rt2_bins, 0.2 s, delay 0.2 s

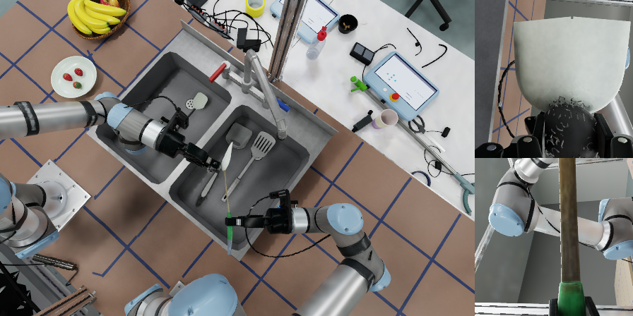R 430 -249 293, -62 76 19, -14 12 -98, 22. L 524 -113 296, 22 -96 -16, 14 -13 98, 40. Camera 492 -229 976, 13 12 -98, 64 -77 -1

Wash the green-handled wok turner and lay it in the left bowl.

0 128 128 128 128 128 128 255 133 133 128 128 128 126 255
